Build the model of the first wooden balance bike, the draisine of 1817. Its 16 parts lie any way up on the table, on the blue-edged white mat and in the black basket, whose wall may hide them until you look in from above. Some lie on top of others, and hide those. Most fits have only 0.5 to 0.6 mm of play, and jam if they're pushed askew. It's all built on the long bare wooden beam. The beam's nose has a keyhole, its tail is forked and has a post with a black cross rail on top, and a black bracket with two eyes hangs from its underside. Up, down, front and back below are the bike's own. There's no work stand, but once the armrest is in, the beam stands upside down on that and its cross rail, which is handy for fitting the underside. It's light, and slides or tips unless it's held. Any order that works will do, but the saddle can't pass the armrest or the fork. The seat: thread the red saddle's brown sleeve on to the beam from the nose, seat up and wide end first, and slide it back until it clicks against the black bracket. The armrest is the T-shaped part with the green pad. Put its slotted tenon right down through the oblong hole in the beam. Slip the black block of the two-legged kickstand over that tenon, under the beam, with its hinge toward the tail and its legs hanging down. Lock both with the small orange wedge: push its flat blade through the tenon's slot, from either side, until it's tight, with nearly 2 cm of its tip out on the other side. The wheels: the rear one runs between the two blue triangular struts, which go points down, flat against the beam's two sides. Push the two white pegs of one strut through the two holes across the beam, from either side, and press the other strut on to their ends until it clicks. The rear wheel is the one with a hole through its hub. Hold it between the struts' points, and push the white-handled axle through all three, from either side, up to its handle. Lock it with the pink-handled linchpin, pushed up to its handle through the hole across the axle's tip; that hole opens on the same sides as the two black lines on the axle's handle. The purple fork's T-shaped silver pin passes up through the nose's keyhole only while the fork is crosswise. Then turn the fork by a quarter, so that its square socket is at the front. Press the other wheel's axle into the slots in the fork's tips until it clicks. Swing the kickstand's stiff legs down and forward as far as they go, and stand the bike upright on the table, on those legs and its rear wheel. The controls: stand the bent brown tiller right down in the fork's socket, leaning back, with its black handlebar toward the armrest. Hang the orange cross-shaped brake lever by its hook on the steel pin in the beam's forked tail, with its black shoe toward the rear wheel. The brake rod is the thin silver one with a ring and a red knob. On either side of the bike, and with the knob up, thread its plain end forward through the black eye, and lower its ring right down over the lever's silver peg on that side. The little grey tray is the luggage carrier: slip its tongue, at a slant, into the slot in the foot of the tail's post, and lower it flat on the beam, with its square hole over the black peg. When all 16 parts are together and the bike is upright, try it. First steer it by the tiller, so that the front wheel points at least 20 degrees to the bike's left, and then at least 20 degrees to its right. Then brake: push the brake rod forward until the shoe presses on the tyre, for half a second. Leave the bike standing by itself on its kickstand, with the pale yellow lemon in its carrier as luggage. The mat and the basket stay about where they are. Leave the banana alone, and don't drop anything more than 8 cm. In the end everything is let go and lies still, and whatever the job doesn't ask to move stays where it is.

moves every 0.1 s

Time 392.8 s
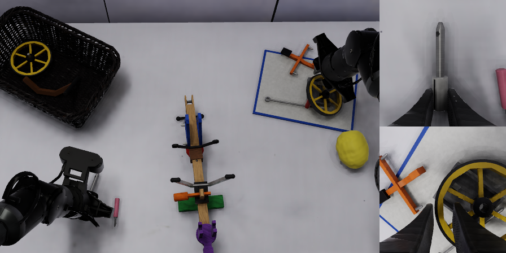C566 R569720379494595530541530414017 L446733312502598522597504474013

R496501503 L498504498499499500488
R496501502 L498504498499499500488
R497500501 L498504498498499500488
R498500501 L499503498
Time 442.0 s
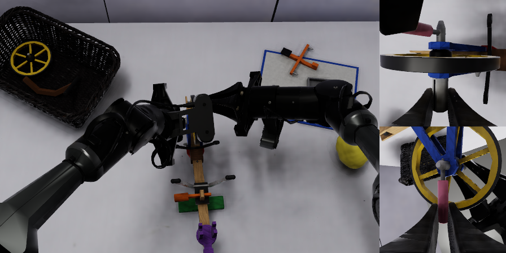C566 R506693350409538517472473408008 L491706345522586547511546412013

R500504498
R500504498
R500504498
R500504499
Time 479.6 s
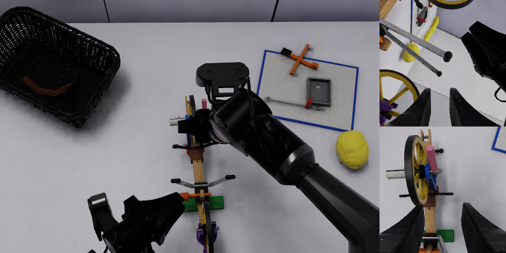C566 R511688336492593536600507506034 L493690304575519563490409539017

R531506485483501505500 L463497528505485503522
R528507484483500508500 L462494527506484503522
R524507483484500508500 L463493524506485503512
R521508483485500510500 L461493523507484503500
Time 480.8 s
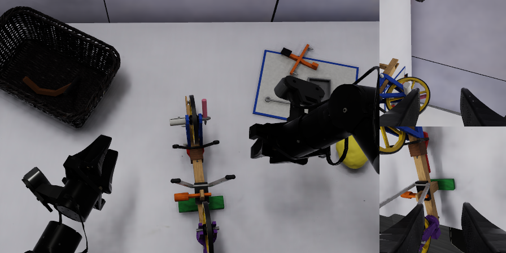C566 R530690323453588504588547492034 L463688328537518591487404524038

R511490495498507524500 L493546515475493504500
R511487499500509524500 L496548510474494502500
R512485503502510524500 L499548507473495501500
R513484506505511523500 L502546502473496500500
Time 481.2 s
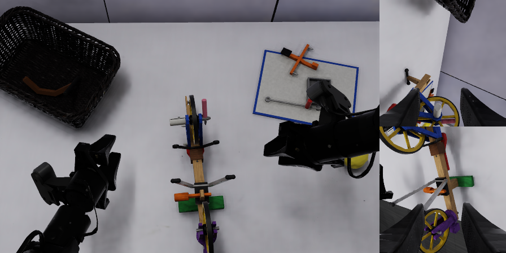C566 R535685322433574511572568484034 L463701332530542585488413548038

R514483507507512523500 L504544499473497500500
R516482510509514521500 L506542494473497499500
R518482512509515519500 L508540491473498498500
R513488510507511513500 L512537487473499496500
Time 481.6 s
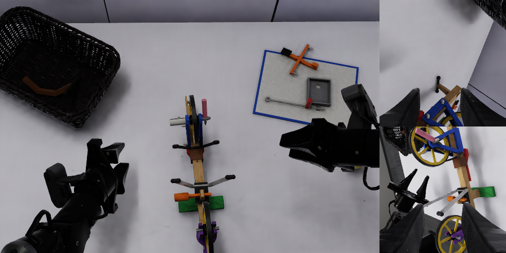C566 R539680324422557527554582482034 L466713331529563572486429569038

R507494507504506507500 L514534484473500495500
R503499503502503503500 L517530481474500494500
R502501502 L519527479474500493500
R503502502 L522522477474501492500
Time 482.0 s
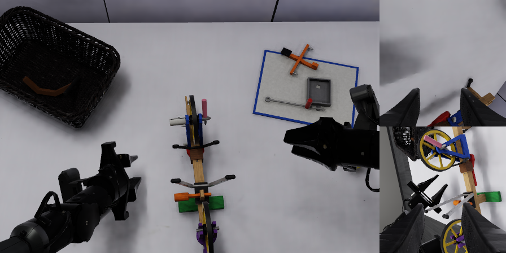C566 R540679325421553530550585483034 L471721327533578553484449585038

R503502503 L524519475473502492500
R502502502 L527514473474503490500
R501501501 L528510472475504490500
L520507478482503492500
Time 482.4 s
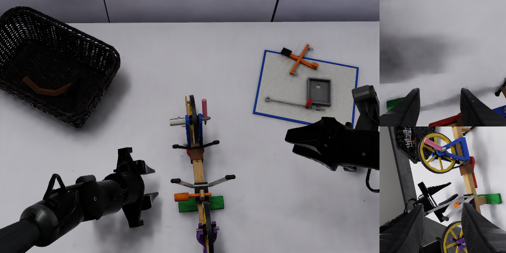C566 R541679325421552532549585483034 L480724320541585532483473595038

L518503480484503493500
L517501482485503493500
L517500482485503493500
L514500483487503494500
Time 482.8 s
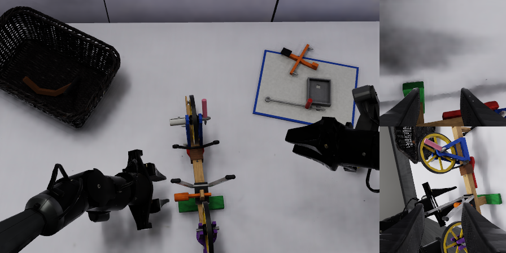C566 R541679325421552532549585482034 L485724317547586520485485598038

L512500484489502495500
L510499486491502496500
L509499487491502496500
L508499488491502496500
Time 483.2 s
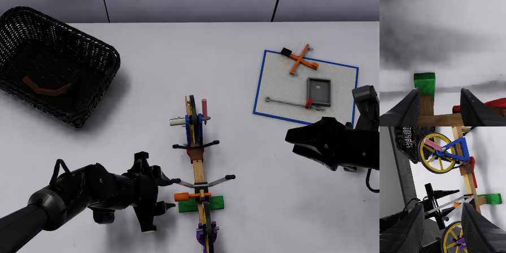C566 R541679325421552532549585482034 L489723314551585512487493599038

L508499488491501496500
L508498488492502496500
L505499490493501497500
L503500491494501498500
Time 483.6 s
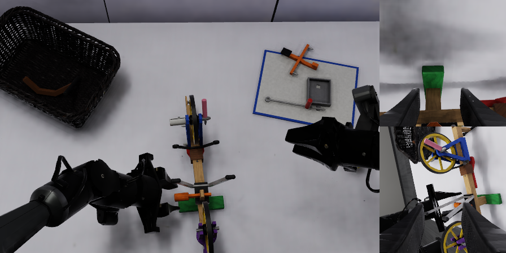C566 R541679325421552532549585482034 L490723313553584509489497599038

L501501492495500499500
L501500493496500499500
L500500493496500499500
L500501494496500499500
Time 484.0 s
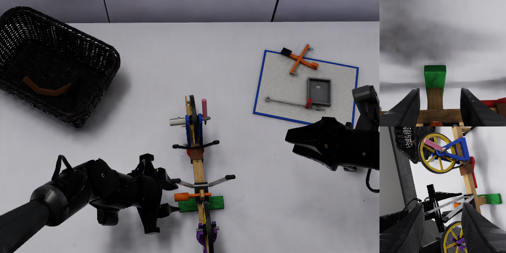C566 R541679325421552532549585482034 L490723312553584507489498599038

L500501495497500499500
L500500497
L500500498
hold
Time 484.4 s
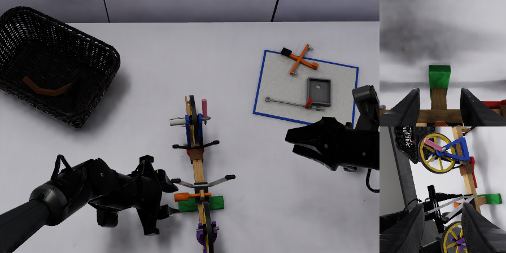C566 R541679325421552532549585482034 L491723311554584506489500599038

hold
hold
L504506500
L507510500
L508513501
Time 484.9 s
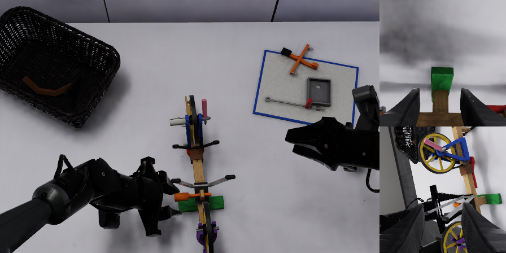C566 R541679325421552532549585482034 L492725311554584504488503599038

L508512502
L506509503
L505508503
L505507503
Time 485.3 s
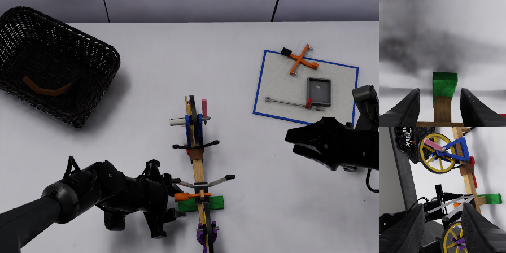C566 R541679325421552532549585482034 L494728311554584504488503599038

L506508503
L506508503
L504506503
L502503504
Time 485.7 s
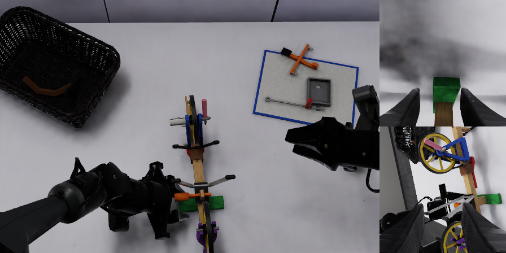C566 R541679325421552532549585482034 L495730310554584504488503599038

L501501503
L501501503
L501501503
L501501503
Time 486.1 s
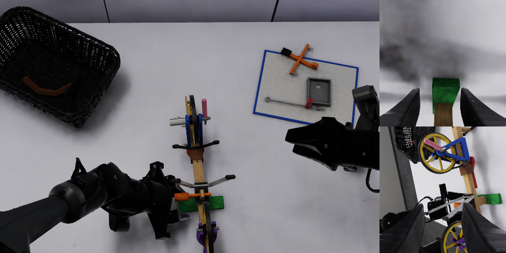C566 R541679325421552532549585482034 L495730311554584504489502599038

L501500503
L500500502
hold
hold
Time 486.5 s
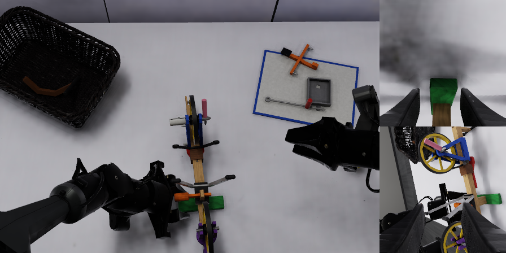C566 R541679325421552532549585482034 L495730311554584505489501599038

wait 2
L502502501
L503504501
L505505502
L505505502
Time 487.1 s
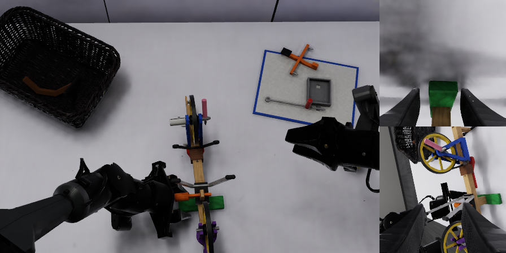C566 R541679325421552532549585482034 L496732311554584505489501599038

L503503502500499499462
L502501501500499499462
L501500500500500500475
L500500500500500500475
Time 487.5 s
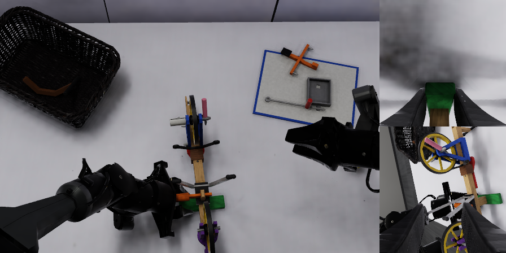C566 R541679325421552532549585482034 L497732312554584505489501599026

L500500500500500500475
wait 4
L500496499
L500492499
L500484499
L500477500
L501470500
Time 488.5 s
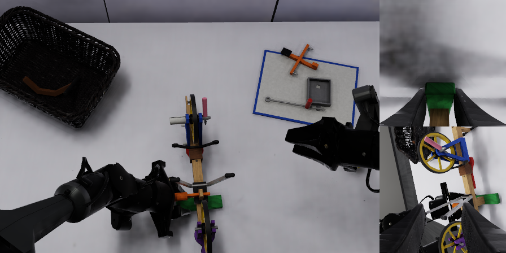C566 R541679325421552532549585482034 L495730311552585505487502599026

L503465500
L504471501502501497490
L504478503503502497490
L505483505503501497490
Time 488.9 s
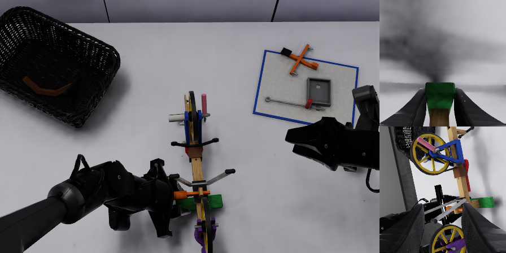C566 R541679325421552532549585482034 L495726310552585504487504599026

L504485505503501498490
L504485506503501498490
L504485506504501498490
L504488505503501498490
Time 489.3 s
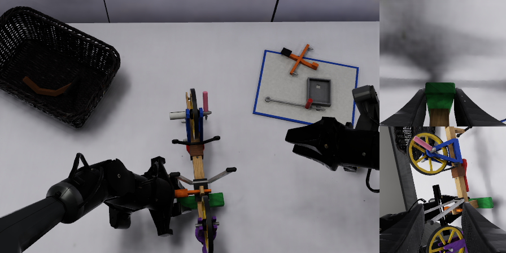C566 R541679325421552532549585482034 L496724311553585505488502599026

L502492503
L501497501
hold
hold
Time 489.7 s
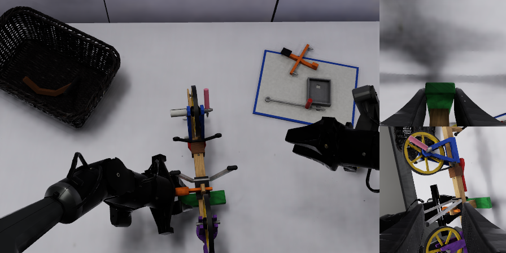C566 R541679325421552532549585482034 L497722312554584505488501599026

hold
L494501508505502502490
L488501516510503505490
L483500524515505508490
L480499531519505509490
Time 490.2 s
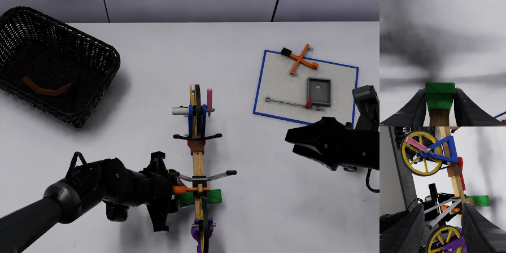C566 R541679325421552532549585482034 L493723315549586511495490599026

L479496535522506509490
L480494536523506509490
L481492535522506510490
L481492534522506510490
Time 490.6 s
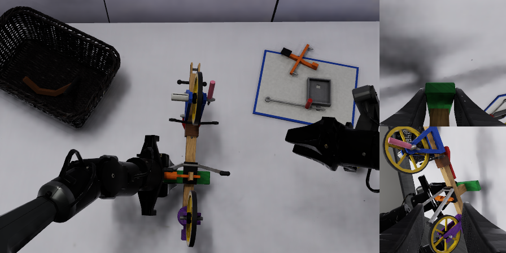C566 R541679325421552532549585482034 L489721325544586525504471595026

L482490533521507510490
L483487534522507509490
L484485533522507509490
L486482533523507508490
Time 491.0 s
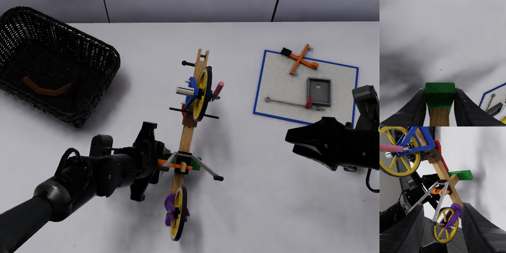C566 R541679325421552532549585482034 L485718333539584538519453586026

L487480532523507508490
L488479531523507508490
L490477530522507508490
L491475529523507508490
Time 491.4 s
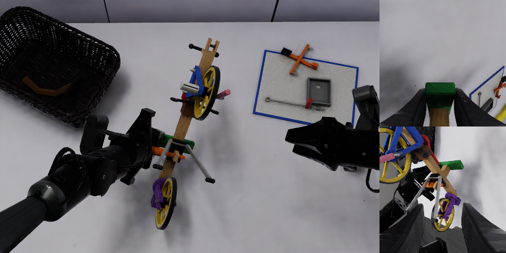C566 R541679325421552532549585482034 L482713341537578551532438572026

L493473528523507508490
L495471527523507507490
L496469526523508507490
L497468524523508506490
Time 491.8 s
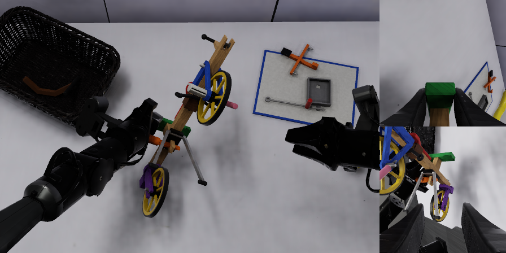C566 R541679325421552532549585482034 L481706347536570562547429553026

L499466522523508506490
L502465520523509505490
L504464518523509504490
L505464516523509504490
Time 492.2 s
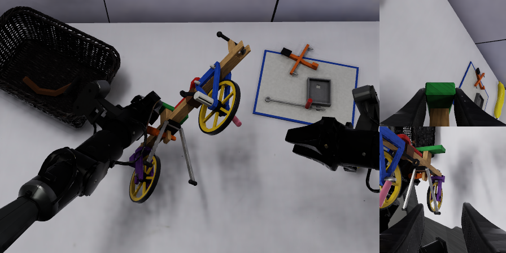C566 R541679325421552532549585482034 L481698353539558571561426527026

L507463513523510503490
L508462511523510503490
L510461508522511503490
L512461506522511503490
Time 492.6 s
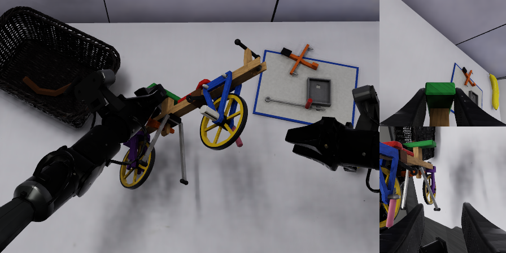C566 R541679325421552532549585482034 L483690355544547576570429504026

L513461504522511502490
L514461502522512502490
L515462499522513501490
L516462496521513501490
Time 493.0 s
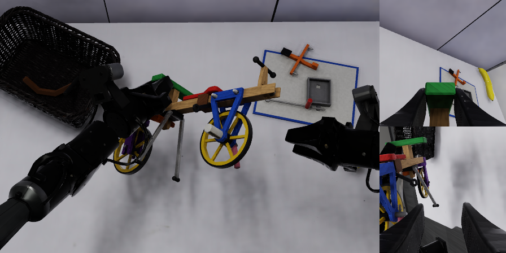C566 R541679325421552532549585482034 L487683355551537578574435482026

L517463492521513501490
L517464490520514501490
L517465487520514501490
L519467485519515500490
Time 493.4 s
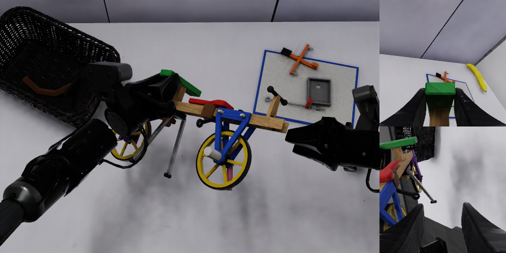C566 R541679325421552532549585482034 L492674352561524575574450456026

L519468482519515500490
L519470480518516500490
L518471477518516500490
L518473475517516500490
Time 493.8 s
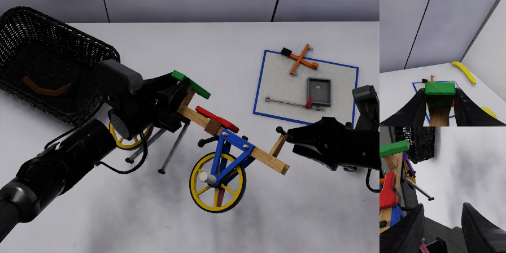C566 R541679325421552532549585482034 L496669348571517569569464438026

L518475473517517500490
L517477471516517500490
L513482477510513497490
L511484478508512497490
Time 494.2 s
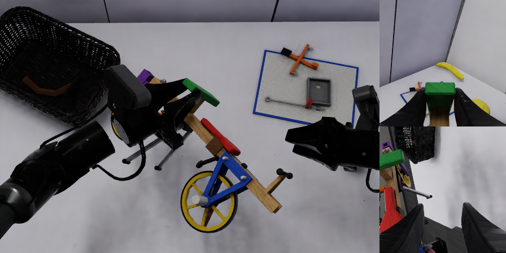C566 R541679325421552532549585482034 L501665340581510558559480422026

L509486479507511496490
L509487479507511497490
L507488482505509496490
L506489484504508495490
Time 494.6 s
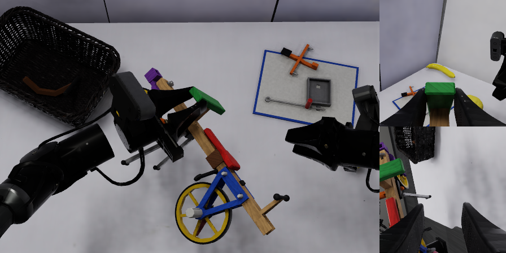C566 R541679325421552532549585482034 L502663336585508552553489416026

L505489485503507495490
L504490485502507495490
L504490485501507495490
L504491485501507495490
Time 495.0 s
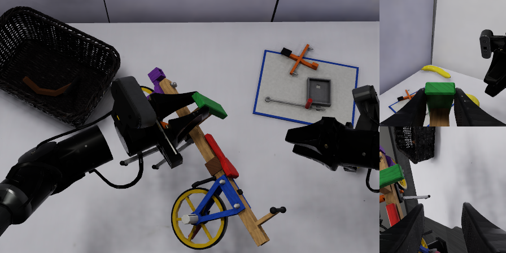C566 R541679325421552532549585482034 L503662333587507548548494413026

L504491486501507495490
L503492489500505494490
L502492492498504494490
L501492494497503494490
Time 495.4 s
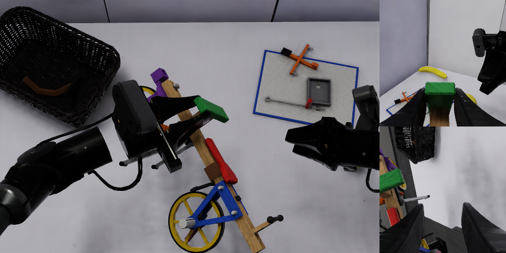C566 R541679325421552532549585482034 L504662331589506545546497411026

L501492495497502494490
L501492495497502493490
L501492496497502493490
L500493497497501494490
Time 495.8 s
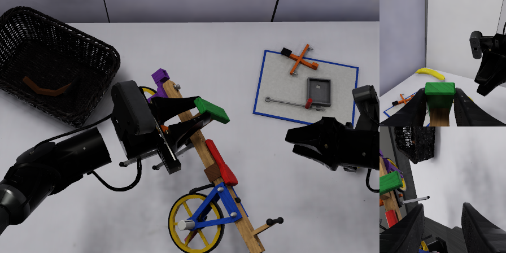C566 R541679325421552532549585482034 L504661331590504544544496410026

L500496499497501495490
L500499500498500497490
hold
hold
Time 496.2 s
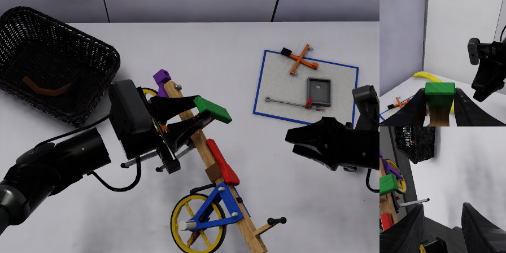C566 R541679325421552532549585482034 L504660330590502544544492411026

L500502501
L500502500
L500502500
L500502500
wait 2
R492497499502497500500 L492501498500498500490
R484493497504494499500 L484500495500496500490
R473488494506489499500 L475499490500494500490
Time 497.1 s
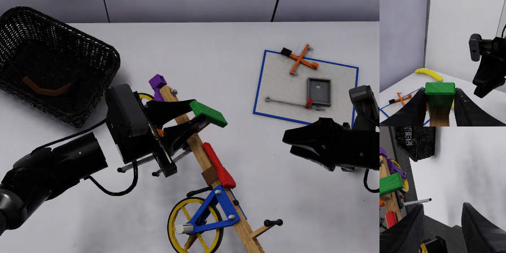C566 R538678325420552530550585485034 L501662329589503546546491412026

R464482492509486499500 L470495488500493499490
R460480489511484499500 L473495488501493499490
R461480487511485500500 L478496489501495499490
R468483489510487500500 L484497491501496499490
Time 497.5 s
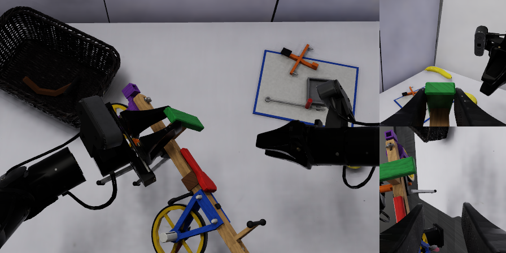C566 R527674321416551521552586500034 L492662327585503553553490416026

R473483490509490500500 L492496494
R477484492508491500500 L497496496
R479486493508492501500 L499495498
R483487493507494501500 L499495498
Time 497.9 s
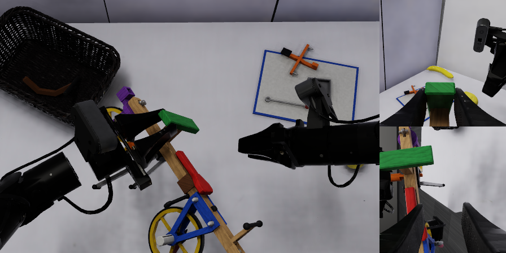C566 R519671318414549515551585510034 L491662326584503554554490416026

R487490495506495501500 L500495498
R489490497505496501500 L500495498
R490489497505497501500 L500496499
R490489496505497501500 L500498499
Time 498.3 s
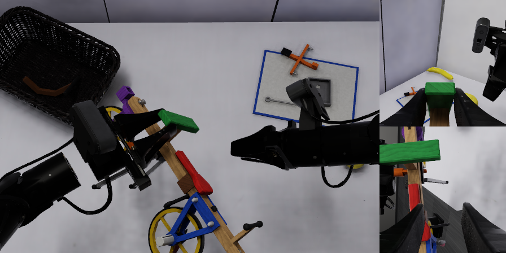C566 R517670317414549513551585514034 L491661326584502554554491416026

R490490496505497501500
R490489496505496501500
R491489497505497501500
R493490498505498501500
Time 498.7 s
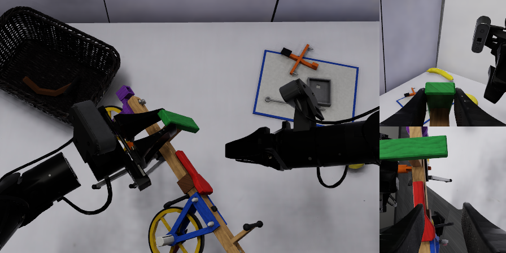C566 R515669316413549512550585516034 L491660325584502554554491416026

R495492499504498501500
R496493500504499501500
R497493500504499501500
R497493500503499500500
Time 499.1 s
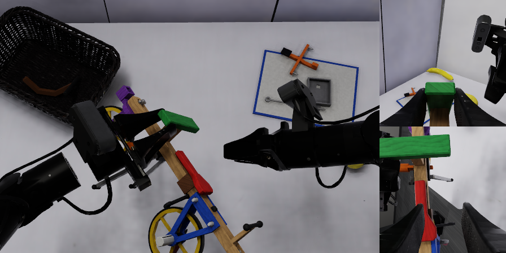C566 R514668316413548511550585518034 L491661325584502554554491416026

R497494500
R498495500
hold
hold
